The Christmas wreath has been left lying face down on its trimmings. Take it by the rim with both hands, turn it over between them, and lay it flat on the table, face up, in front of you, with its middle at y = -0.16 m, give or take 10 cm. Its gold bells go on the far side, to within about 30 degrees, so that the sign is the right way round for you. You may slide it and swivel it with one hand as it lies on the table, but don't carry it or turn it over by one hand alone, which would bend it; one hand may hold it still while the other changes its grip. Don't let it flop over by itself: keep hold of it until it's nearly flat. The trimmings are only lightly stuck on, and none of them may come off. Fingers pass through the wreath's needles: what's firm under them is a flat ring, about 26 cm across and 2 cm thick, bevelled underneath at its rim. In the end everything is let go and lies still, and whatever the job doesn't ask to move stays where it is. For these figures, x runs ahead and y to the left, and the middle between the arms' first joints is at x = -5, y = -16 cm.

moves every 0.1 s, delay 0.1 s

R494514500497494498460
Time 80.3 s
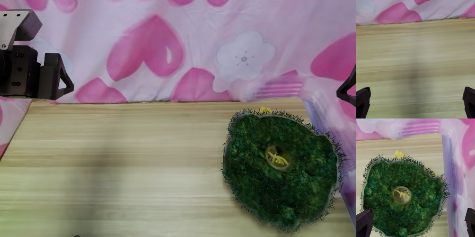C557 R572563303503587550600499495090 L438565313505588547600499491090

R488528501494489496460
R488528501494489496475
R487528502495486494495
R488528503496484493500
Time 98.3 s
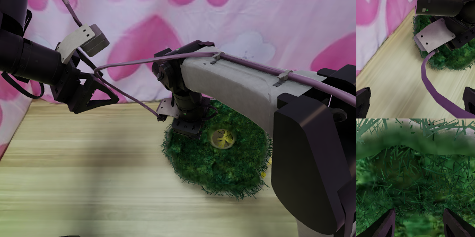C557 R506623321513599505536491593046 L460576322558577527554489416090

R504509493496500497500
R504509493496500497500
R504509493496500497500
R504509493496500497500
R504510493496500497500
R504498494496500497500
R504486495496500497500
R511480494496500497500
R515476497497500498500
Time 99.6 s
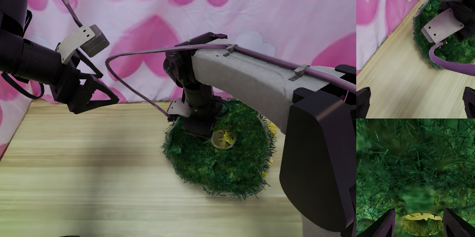C557 R514620317517598497537497593046 L460576321558577526554488416090

R506486501504500502500
R504490502504499502500
R502491504505499503500
R503491504505499503500
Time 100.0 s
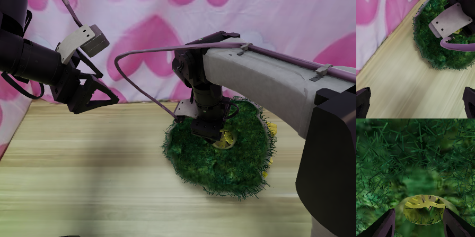C557 R518619315518598495537498593046 L460576321558577526554488416090

R502490506506499503500
R501490508507499503500
R498490508507499503500
R496490509507499503500
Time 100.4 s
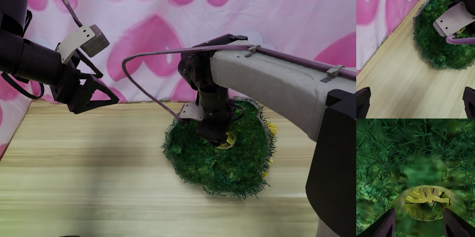C557 R521619313518598494537499593046 L460576321558577526554488416090

R495490511507500503500
R494490511507500503500
R494489510506500503500
R494489510506500503500
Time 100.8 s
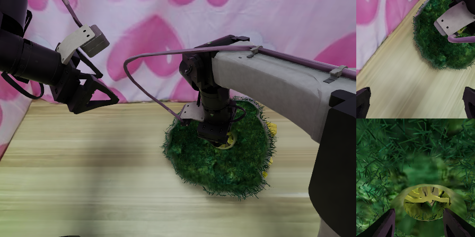C557 R521619314518598495537498593046 L460576321558577526554488416090

R495490509506500503500
R495492508505500502500
R496494506503500502500
R497497504
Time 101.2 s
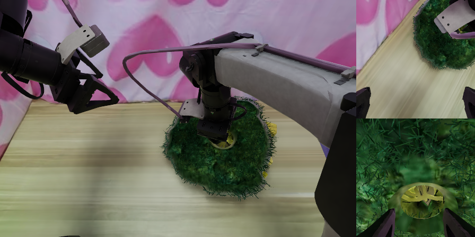C557 R521617315516599499537495593046 L460576321558577526554488416090

R499499502
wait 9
R500509502
R501517504 L500501501
R502526504 L499501501
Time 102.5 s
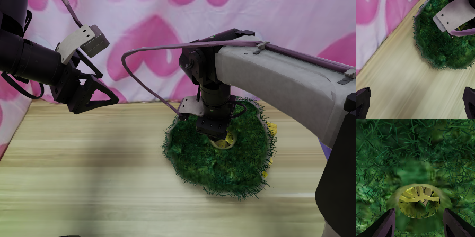C557 R520616316514599500537494593046 L460576321558577526554488416090

R504534502
R504535498 L499502500
R501530496 L499502500
R493520499 L499503500
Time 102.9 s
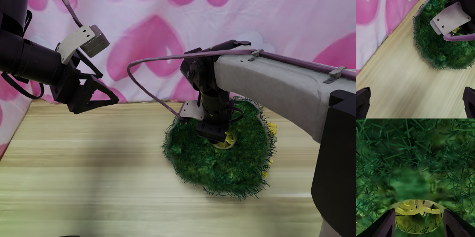C557 R521622317514599500537494593046 L460576321558577526554488416090

R487514500 L499503500
R478512502 L499503500
R467509503 L498503501
R459507503 L498503501
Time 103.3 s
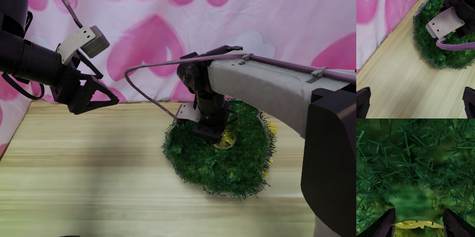C557 R517625318514599501537494593046 L460577321558577526554488417090

R457507501 L498503501
R467508499498502498500 L498502502
R472509496497503498500 L499501502
R478510495497503498500 L499500502
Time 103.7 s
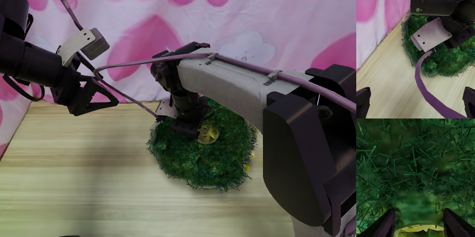C557 R504625321513599503536492593046 L460578321558578526554488417090

R483510495497503498500
R495510493497502498500 L499501501
R506510491497501498500
R511510491497501498500
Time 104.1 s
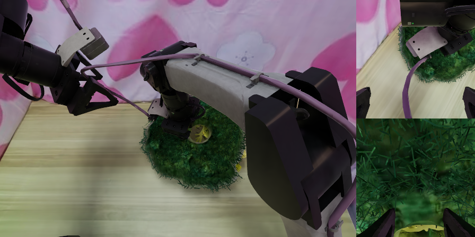C557 R500625322514599503537492593046 L459578321557577526554489416090

R514509491497501498500
R512505494
R510501497
R510498498
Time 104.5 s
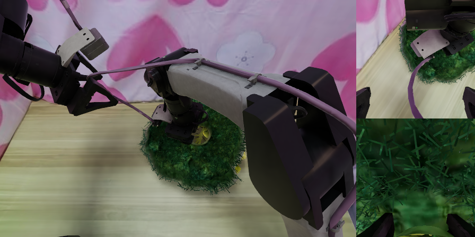C557 R503628319516599499538495593046 L459578322557577526554489416090

R511497498 L500501500
R508497497
R505497498
R503498498
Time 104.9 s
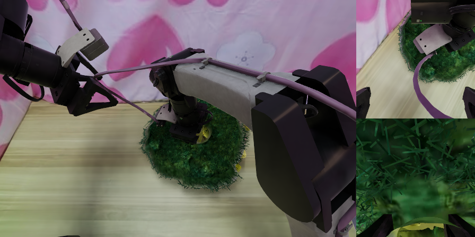C557 R505628319516599499538495592046 L459578321557578526554489416090

R502498498
R503498498
R502498498
R502498499
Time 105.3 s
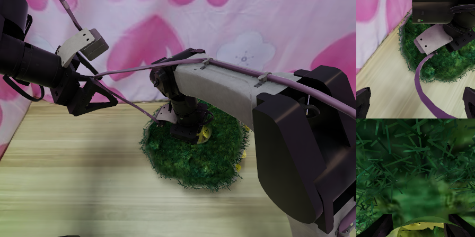C557 R505628319516599499538495593046 L459578322557578526554489416090

R502499499
R501500500
hold
hold
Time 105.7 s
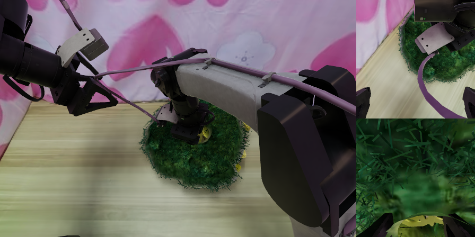C557 R506627319515599500537494593046 L459578322558577526554489416090

hold
R501500501500501500538
R502500503501501500538
R503500502500501500521
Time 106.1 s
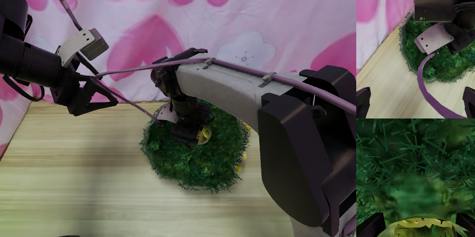C557 R506626319515599501537494592069 L459578322558577526554489416090

R504505500499501499509
R503508500498501498505
R503508499
R503508499
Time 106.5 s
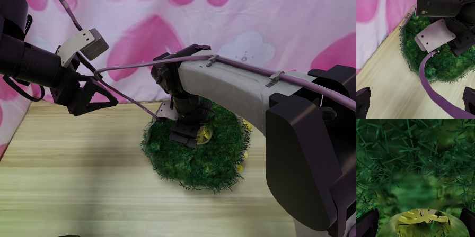C557 R505625319513599502538493592079 L459578322558577526554489416090

R503508499
R503508499498509498500
R503508499498517498500
R503508498498524498500
R502508497498529498500
R501508496498531498500
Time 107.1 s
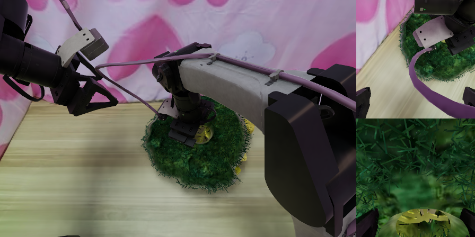C557 R506625320514599501549492587080 L459578322558577526554489416090

R500508495497532499500
R499508495497533499500
R499508495497533500500
R498508494497533500500
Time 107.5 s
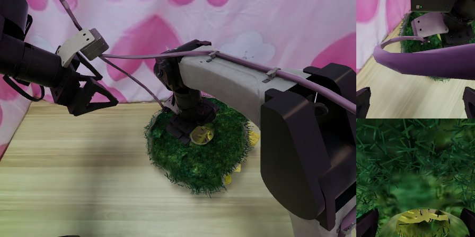C557 R507625320514599498571491570080 L459578322558577526554489416090

R497509494497533500500
R496509494497533500500
R496509495497533500500
R497509495497534500500
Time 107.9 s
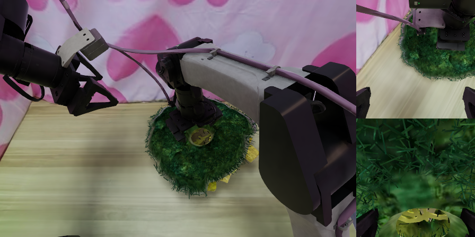C557 R507625320513599494588492548080 L459578322558577526554489416090

R497509496497534500500
R496509496497534500500
R496509496497533500500
R495509496497533500500
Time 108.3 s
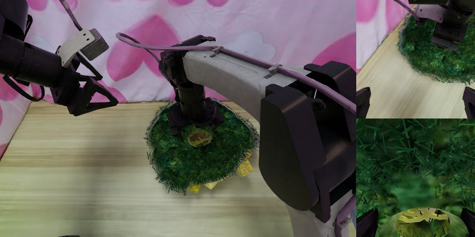C557 R507625319510599490598492520080 L459578322558577526554489416090

R496509497497533500500
R496509497497534500500
R496509497497534500500
R495510497498525500500
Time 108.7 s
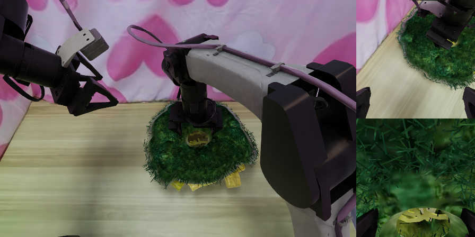C557 R507625319506599488599493492080 L459578322558577526554489416090

R496510497498517500500
R496510498498510500500
R497510498498507500500
R497509498498505500500
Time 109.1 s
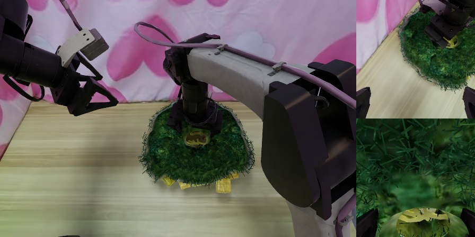C557 R506625319504599487597493478080 L459578322558577526554489416090

R497509498498505500500
R497510498498504500500
R497510498498504500500
R497510498498504500500
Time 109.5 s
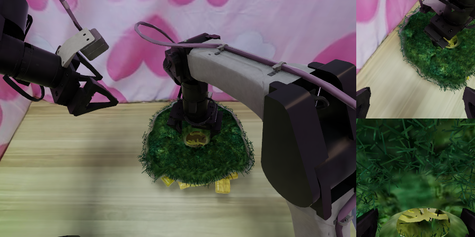C557 R506625319504599487597493477080 L459578322558577526554489416090

R497509498498504500500
R498509498498503500500
R498509498498503500500
R498509498498503500500
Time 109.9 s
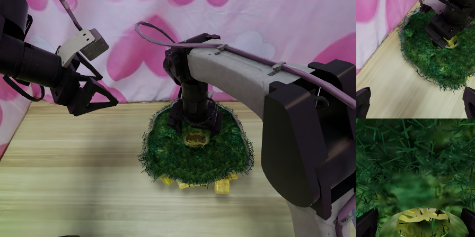C557 R506625319504599487597493476080 L459578322558577526554489416090

R498509498498503500500
R498509498
R498509498
R498509498
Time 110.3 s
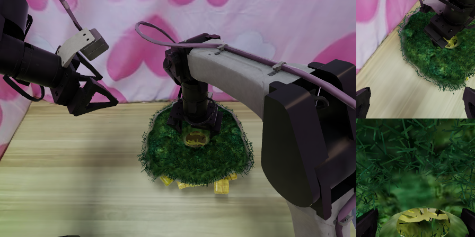C557 R506625319504599487597493475080 L459578322558577526554489416090

R498509498
R498509498
R498509498
R498509498498501500471
R498509498499501500471
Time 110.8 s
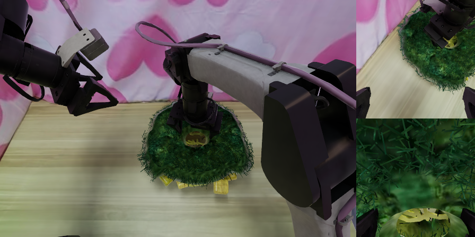C557 R506625319503599486596493474075 L459578322558577526554489416090

R499507499499500499483
R500498501
R499492504
R499491504503499501500
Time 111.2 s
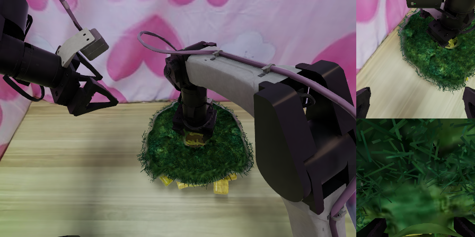C557 R506629318504598483596491472052 L459578322558577526554489416090

R499492504
R499492504
R499492503
R498492503
R499493502
R499493502
R500494501
R500497501
hold
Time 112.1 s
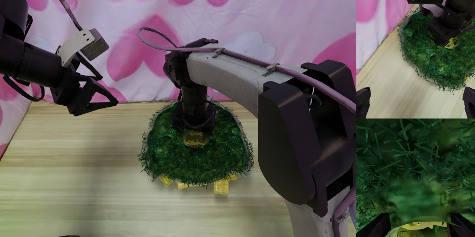C557 R506627318503599485596493473052 L459578322558577526554489416090

R500500500
hold
hold
hold
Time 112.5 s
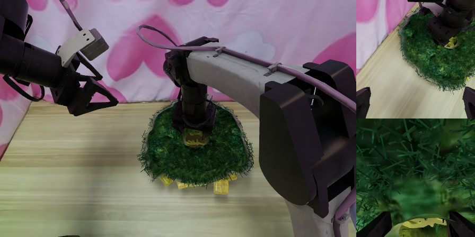C557 R505627319502599486596494473052 L459578322558577526554489416090

R501501498
R501501499
R502494497500500500500 L501504499504503500462
R503488496 L502508498508505500462
R504477495 L503510496512506500479
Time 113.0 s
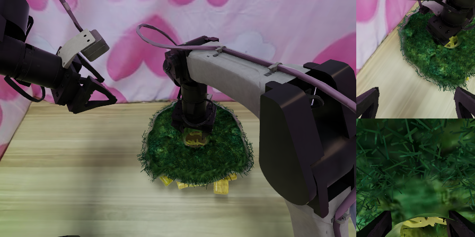C557 R505626319502599486596494473052 L459580321558577526553488416063

R504467496501500501500 L503505497517507500500
R503458499503500502500 L503500498520507500500
R502453501503500502500 L503499500521508500500
R503466499 L502497503516506500500
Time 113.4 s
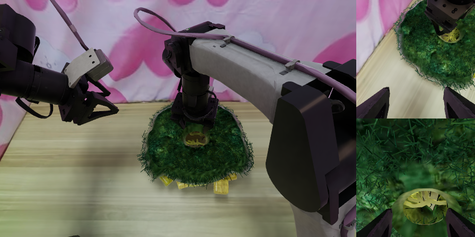C557 R505617320500599489596497473052 L460586319560575529548496412052

R504483496499477502500 L502498503516506500500
R506497492497455502500 L502500502517506500500
R505502493497436503500 L503504498518507500500
R503502496498426505500 L503503498519508501500
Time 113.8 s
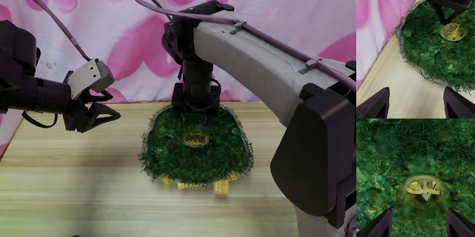C557 R505610320499600491600501496052 L460590318562571534543505410052

R503502497499421506500 L503503500520508501500
R502502498499419506500 L502503500520508501500
R502502498499418507500 L502504500520508500500
R502502498499417507500 L502503500521508500500
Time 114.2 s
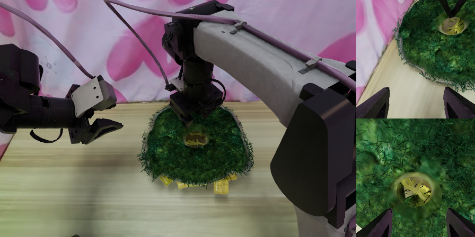C557 R505610320500600491577506564052 L460595315564566538537517409052

R502502498499417507500 L502503500521509500500
R502502498499416507500 L503503500521509501500
R513496497503440511500 L503503500521509501500
R525489495505464517500 L503504500521509501500
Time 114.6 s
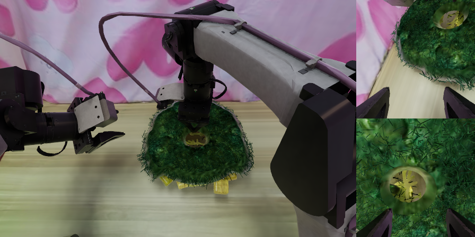C557 R506610320500600491510509599052 L461600314567560543531529410052

R534485492507484522500 L502503500521508501500
R532481495510493526500 L503503500521508501500
R525486495511496528500 L503503500521509501500
R520493494511497528500 L503502500521509500500
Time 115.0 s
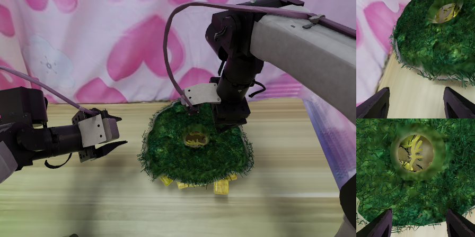C557 R520604317484599497492502600052 L461606312570554546525542413052

R518500493512497528500 L503502501521509500500
R517501492514497527500 L504504500520509500500
R517500494516498527500 L504505500519509501500
R516499495518498526500 L504506500519508501500
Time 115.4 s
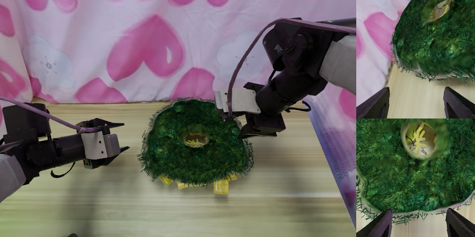C557 R531604312462592507496490599052 L462610310574547548518555418052

R515500495520498525500 L504506500519508501500
R515501495521498524500 L504506500519508500500
R513504499523498522500 L504505501519508500500
R511506503525497520500 L505504501520508500500
